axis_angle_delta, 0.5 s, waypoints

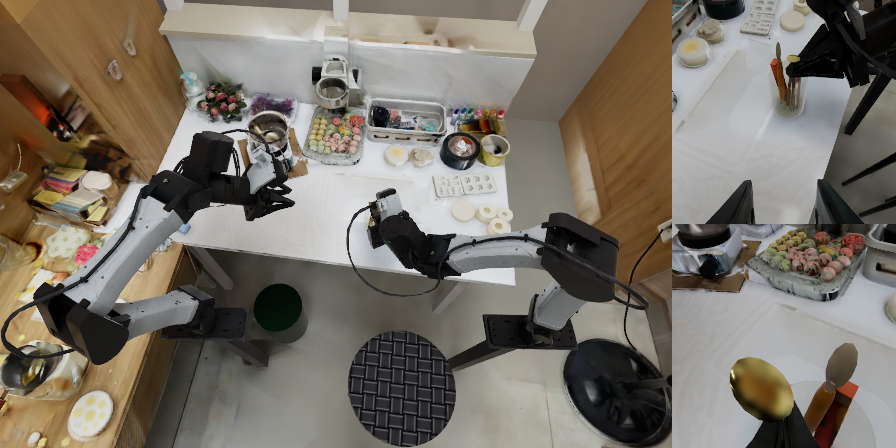R 259 -16 129, 81 41 -41, 45 -89 -2, 2. L 218 180 264, 25 -78 -57, -95 -30 1, 31. Camera -192 50 933, 46 3 -89, 3 -100 -2

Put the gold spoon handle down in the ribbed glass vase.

right position: -0.4 -0.1 -1.3; rotation: -0.77 0.63 -0.10 1.1; gripper: 0.0
left gripper: 3.2
